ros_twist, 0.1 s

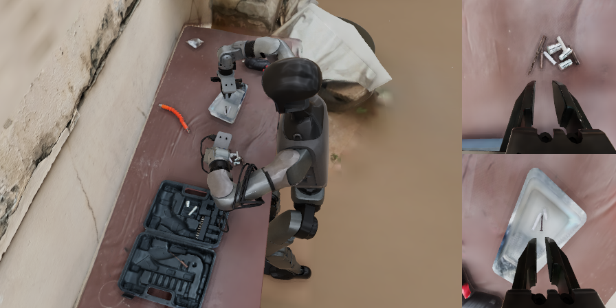R 267 -289 75, -6 18 -98, 95 31 0, 10. L 224 -3 51, -6 -49 -87, -99 11 1, 22. Camera 73 674 1119, 10 -55 -83, -98 -19 1

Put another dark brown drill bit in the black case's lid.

right_twist: {linear: {x: 0.001, y: -0.003, z: 0.005}, angular: {x: 0.00, y: 0.00, z: 0.00}}
right_gripper: {position: 0.009}
left_twist: {linear: {x: 0.000, y: 0.000, z: 0.000}, angular: {x: 0.00, y: 0.00, z: 0.00}}
left_gripper: {position: 0.023}
